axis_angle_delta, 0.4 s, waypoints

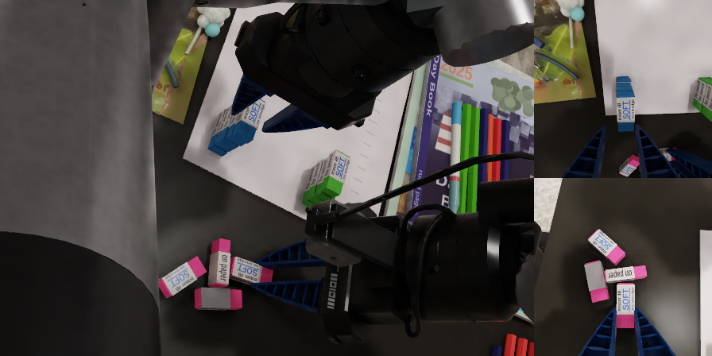R 299 -52 19, -8 49 -87, 99 12 -2, 17. L 407 31 85, 0 0 -100, -3 -100 0, 28. Camera 34 275 708, 43 -36 -83, 25 -83 49

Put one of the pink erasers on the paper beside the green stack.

right position: 1.5 -0.1 3.4; rotation: -0.27 0.06 -0.96 19.8; gripper: 1.1
left position: -1.7 8.4 3.6; rotation: -0.32 -0.95 0.03 0.4; gripper: 2.9
